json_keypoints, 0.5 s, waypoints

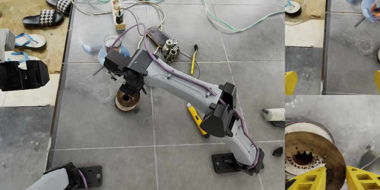R 321 79 77, 20 3 -98, 79 -60 14, 23. L 275 366 306, 48 0 -88, 2 -100 1, 94. Camera 53 90 685, 36 -7 -93, -9 -100 4
{"right": {"points": [297.5, 75.0, 194.6, 304.3, 91.9, 74.0, 338.4, 66.0, 80.0]}, "left": {"points": [217.4, 366.2, 411.5, 276.3, 308.8, 307.0, 274.2, 423.1, 305.6]}}

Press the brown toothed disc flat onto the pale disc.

{"right": {"points": [295.9, 81.7, 198.9, 309.4, 98.3, 79.3, 338.8, 76.4, 85.4]}, "left": {"points": [217.3, 366.2, 411.6, 276.2, 308.7, 307.2, 274.1, 423.1, 305.7]}}
